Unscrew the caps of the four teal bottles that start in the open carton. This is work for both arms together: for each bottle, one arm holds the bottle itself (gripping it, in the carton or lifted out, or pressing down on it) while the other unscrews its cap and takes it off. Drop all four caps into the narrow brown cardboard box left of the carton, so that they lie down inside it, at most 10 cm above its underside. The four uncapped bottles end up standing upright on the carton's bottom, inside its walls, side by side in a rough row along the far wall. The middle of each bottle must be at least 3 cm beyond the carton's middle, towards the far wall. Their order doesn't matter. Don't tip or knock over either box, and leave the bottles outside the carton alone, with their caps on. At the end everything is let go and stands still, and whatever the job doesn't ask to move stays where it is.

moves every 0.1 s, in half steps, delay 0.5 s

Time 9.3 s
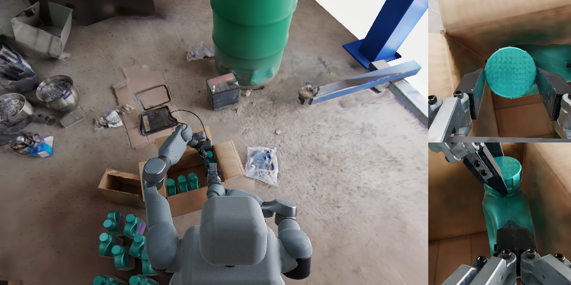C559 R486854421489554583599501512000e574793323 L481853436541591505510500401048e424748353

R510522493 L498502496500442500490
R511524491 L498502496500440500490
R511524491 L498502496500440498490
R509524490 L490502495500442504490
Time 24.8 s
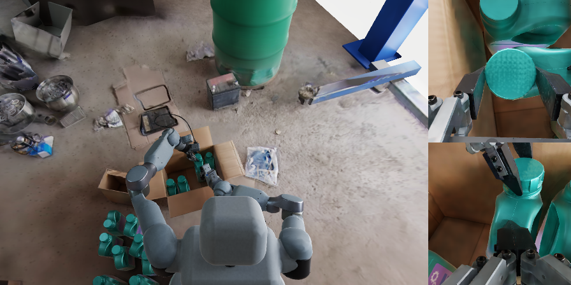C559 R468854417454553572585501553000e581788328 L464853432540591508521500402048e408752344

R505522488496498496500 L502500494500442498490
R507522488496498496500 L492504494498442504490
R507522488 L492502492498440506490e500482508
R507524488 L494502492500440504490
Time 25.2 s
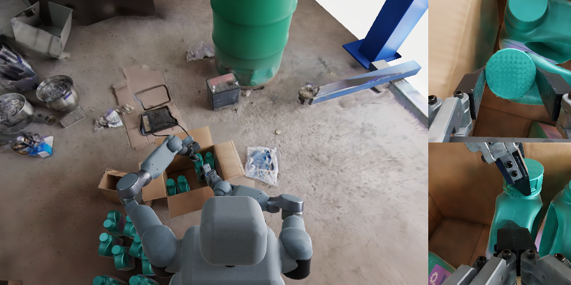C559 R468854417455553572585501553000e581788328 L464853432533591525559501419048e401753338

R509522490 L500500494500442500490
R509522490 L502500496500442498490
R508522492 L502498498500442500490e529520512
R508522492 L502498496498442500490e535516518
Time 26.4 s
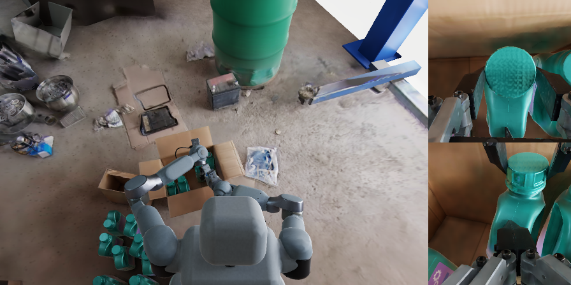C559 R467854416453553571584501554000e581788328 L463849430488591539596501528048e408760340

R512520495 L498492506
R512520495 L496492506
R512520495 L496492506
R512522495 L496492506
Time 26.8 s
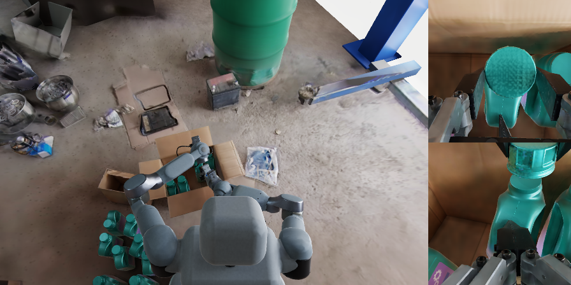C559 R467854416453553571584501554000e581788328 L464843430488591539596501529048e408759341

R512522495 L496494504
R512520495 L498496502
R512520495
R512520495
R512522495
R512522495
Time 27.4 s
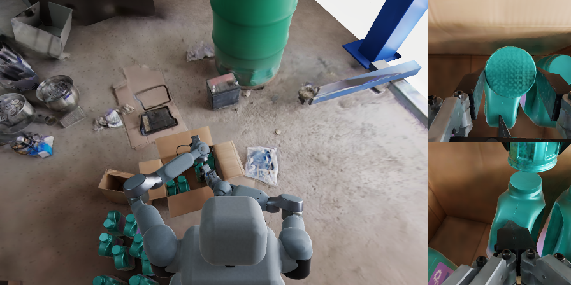C559 R467854416453553571584501554000e581788328 L463843431488591540596500529048e407759341

R512518495 L492490498
R510516497 L482480493500504500490
R508512496 L459458486500512500490
R506506496 L443442477500520500490
R504496498 L418442467502528500490
R500486500 L408454459502534498490
R500472498 L385476447500538500490
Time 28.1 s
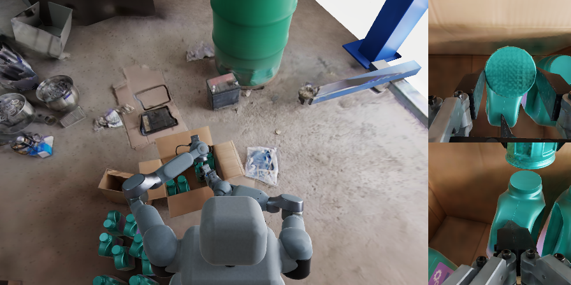C559 R468854416454553571584501554000e581787328 L460840429489591539596501526048e402756337

R500458498500498500500 L373492442500544500490
R505450488500492500500 L364504436500544502490
R507444480502488500500 L360508432498544502490
R508448474502484502500 L360508434498544504490
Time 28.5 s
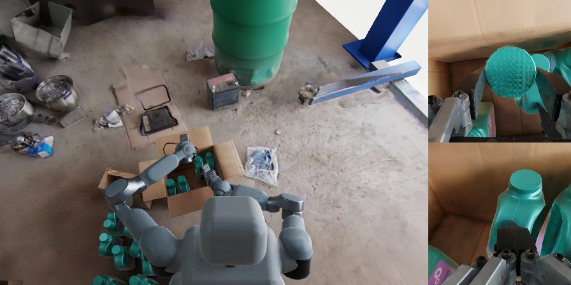C559 R468853416455555570584500554000e582786329 L443830423498591542600500505048e386746324

R506452468500482502500 L350508433498544504490
R507466476500486500500 L346510433496544502490
R501476482500490500500e520494495 L349506437498544500490
R499490490e506500494 L347508439498542502490
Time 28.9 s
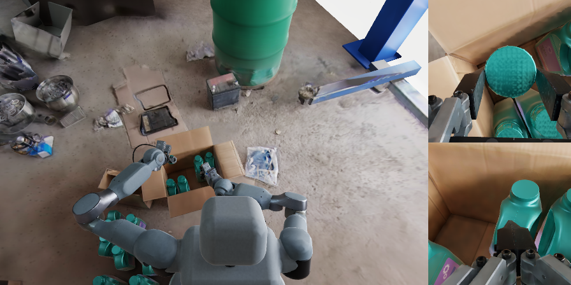C559 R469845413452555568582500558000e586784329 L421829413511590542597499475048e372734307

R500496498 L347512441498538502490
L369518450498532502490
L374528455498526504490
L402536460498520502490
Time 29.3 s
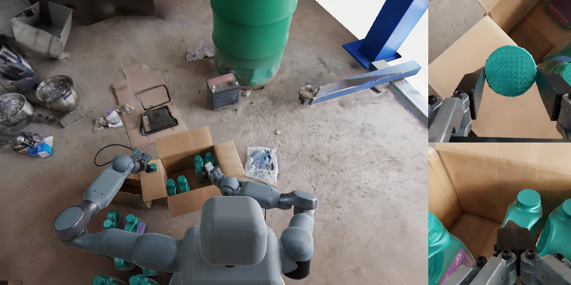C559 R470838408445555562575500566000e593780329 L394829401525590535582500442048e367726293

L416540463498514502490
L444532473498510502490
L461524480498506502490
L483514491e502514504
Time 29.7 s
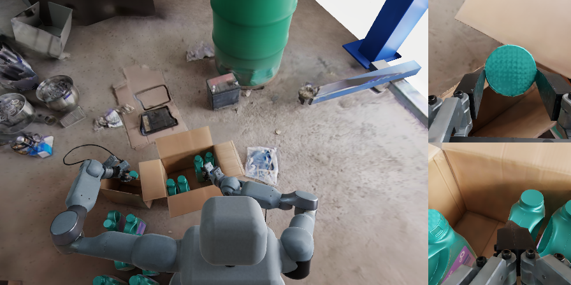C559 R470837408445555562575500566000e594780329 L369831391533590527563500423048e366725291

L492510492e500512498
hold
L498502496
L498504496
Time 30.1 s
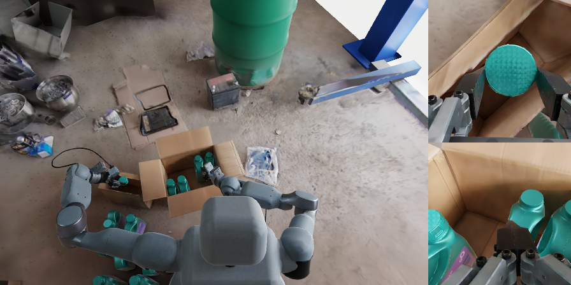C559 R470837408445555562575500566000e594780329 L357836386535591525557501418048e367727296

L498504496
hold
hold
hold
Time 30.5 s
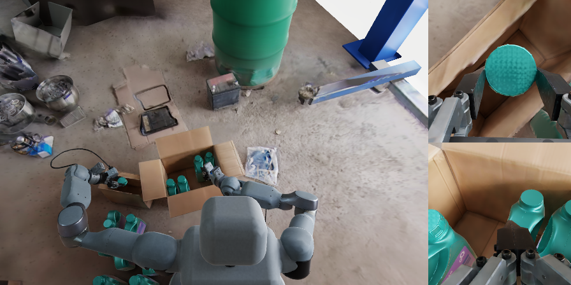C559 R470837408445555562575500566000e594780329 L356837386534591524557501418048e367729296

hold
L500500500500500500523
L500500500500500500523
L500500500500500500520
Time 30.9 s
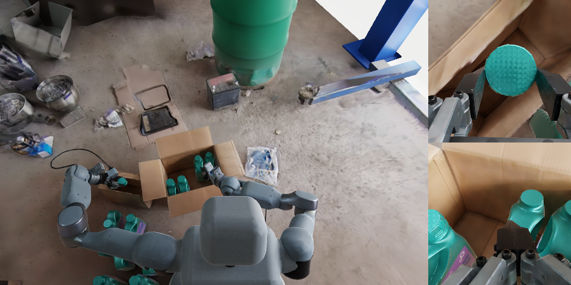C559 R470837408445555562575500566000e594780329 L356838385534591524557500418048e367729296

L500500500500500500507
hold
hold
hold
L508496500
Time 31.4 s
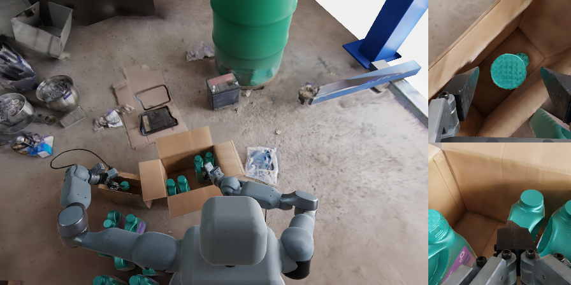C559 R470837408445555562575500566000e594780329 L356838385534591524557500418068e367729296

L516490503
L538480508
L553472511502502500500
L585470513502508500500
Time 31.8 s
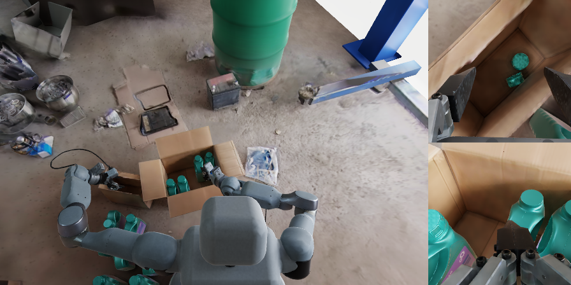C559 R470837408445555562575500566000e594780329 L356838385534591524557500418069e367729295

L605472516502514498500
L627482518502520498500
L631490518502524498500
L641498514500528498500
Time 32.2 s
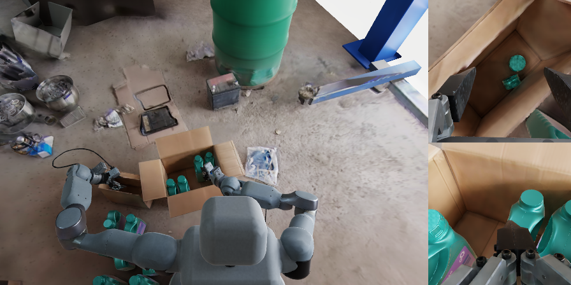C559 R470837408445555562575500566000e594780329 L361835385533591523557500418069e367728293

L641504516500528498500e508522531
L643506516502528498500e512528537
L644510512500528498500
L638510510500528498500
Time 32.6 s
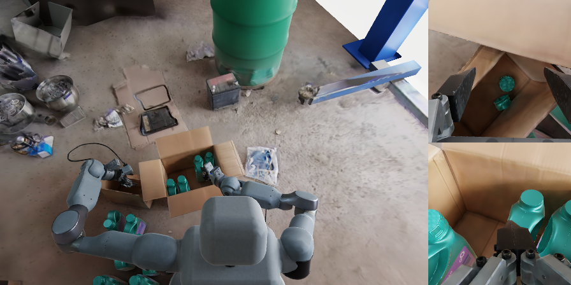C559 R470837408445555562575500566000e594780329 L383832388536591519547500412069e367727292

L634506512500528498500
L610506510500524500500
L594504510502520500500e522528541
L558502505502512500500e515526523
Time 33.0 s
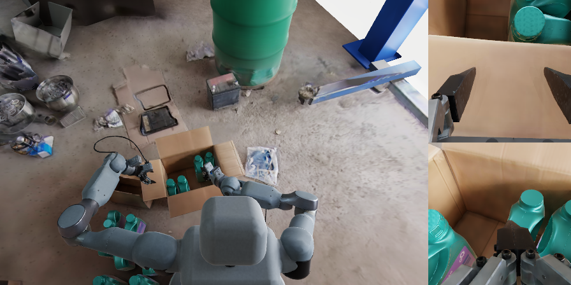C559 R470837408445555562575500566000e594780329 L414834391540591511526500404069e369731301

L542502502500506498500
L520502501
L508500500
hold
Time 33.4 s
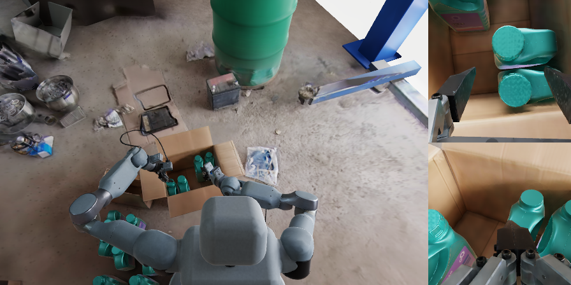C559 R470837408445555562575500566000e594780329 L434835394541591505511501401069e373734310

hold
L504512500
L506526500
L510550501
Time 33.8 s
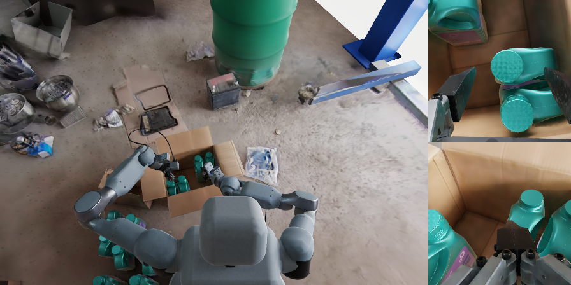C559 R470837408445555562575500566000e594780329 L438836394541591504509500400069e374736313

L510568501
L506568494
L500556496
L498536498
L498524498
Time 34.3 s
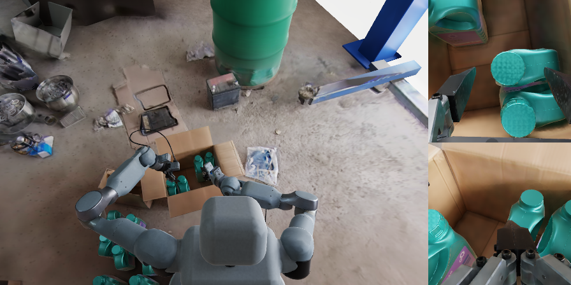C559 R470837408445555562575500566000e594780329 L440842395542591505509501400069e376739314

L498512500e504514498
L498506500e502512498
hold
hold
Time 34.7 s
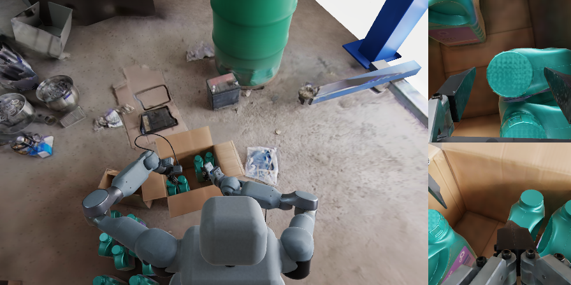C559 R470837408445555562575500566000e594780329 L441851394541591504509500400069e378742316

hold
hold
L500500500500500500460
L500500500500500500460
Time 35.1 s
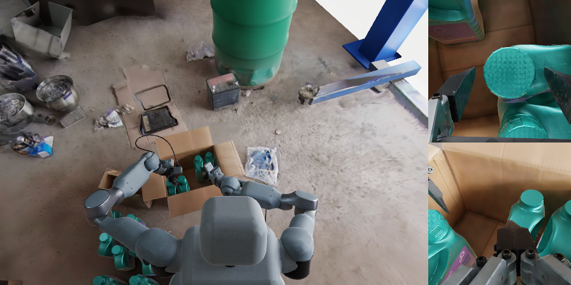C559 R470837408445555562575500566000e594780329 L440852394541591504509501400069e378744316

L500500500500500500460
L500500498500500500460
L500500498500500500460
L500500500500500500460
L502498500
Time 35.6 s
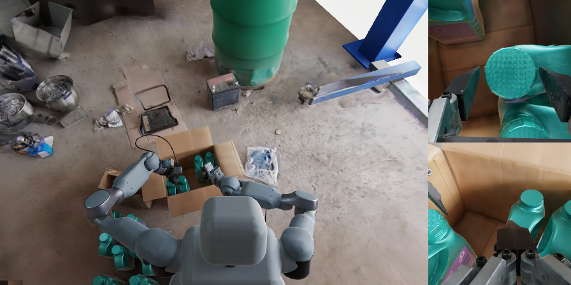C559 R470837408445555562575500566000e594780329 L440852394541591504509501400048e378744316

L502496502
L503492510
L505488520
L509486545
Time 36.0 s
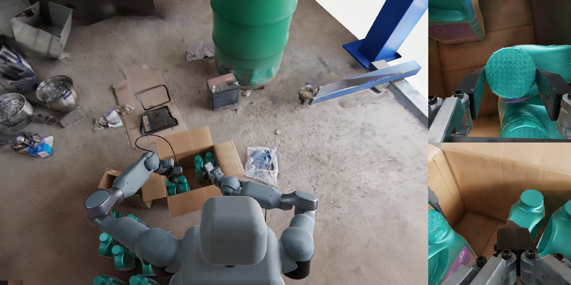C559 R470837408445555562575500566000e594780329 L440852394541591504509500400048e378744317

L510486561
R496502502 L513490577
R490506503 L511494585
R471516508 L511494589
R457526513 L507494589e561524556
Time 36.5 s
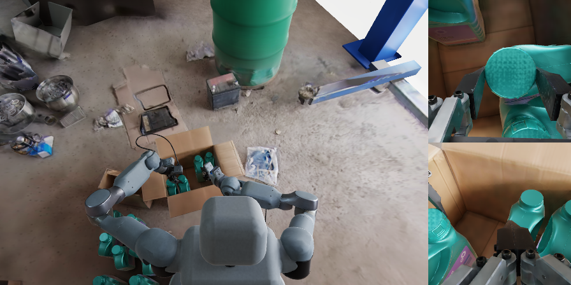C559 R470837408445555562575500566000e594780329 L441851397541591503509499400048e381745320

R443540515 L505498580e561524550
R441548517 L506502568
R447550511 L499510546
R457548508 L496508534
